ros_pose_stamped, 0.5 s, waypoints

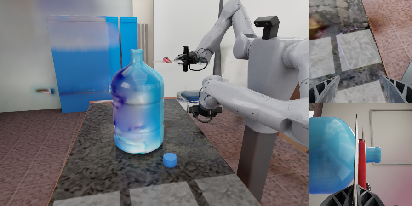R 368 -275 417, 82 58 0, 1 -2 100, 2. L 284 -31 174, -10 -67 -74, -99 15 0, 50. Camera 619 801 571, -12 -93 -34, -99 13 0
right_pose: {position: {x: 0.3679, y: -0.2745, z: 0.4168}, orientation: {x: 0.332, y: 0.625, z: 0.631, w: 0.318}}
right_gripper: {position: 0.0018}
left_pose: {position: {x: 0.2842, y: -0.0313, z: 0.1739}, orientation: {x: 0.609, y: -0.706, z: 0.235, w: 0.274}}
left_gripper: {position: 0.0500}

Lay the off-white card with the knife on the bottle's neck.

right_pose: {position: {x: 0.4428, y: -0.2464, z: 0.5209}, orientation: {x: 0.312, y: 0.635, z: 0.635, w: 0.311}}
right_gripper: {position: 0.0000}
left_pose: {position: {x: 0.2842, y: -0.0314, z: 0.1739}, orientation: {x: 0.609, y: -0.706, z: 0.235, w: 0.274}}
left_gripper: {position: 0.0499}
